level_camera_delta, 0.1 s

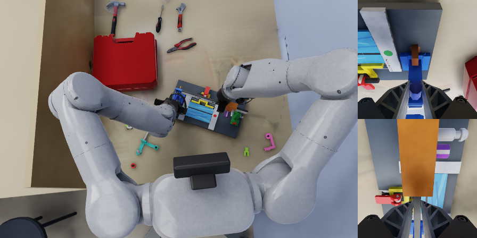R 166 925 365, -20 98 7, -33 0 -94, 8. L -13 966 397, 22 75 63, -94 0 33, 14. Camera 1057, 0 95 30, 100 0 0

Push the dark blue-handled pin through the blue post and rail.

R500500500500500500492 L500500497500500500486
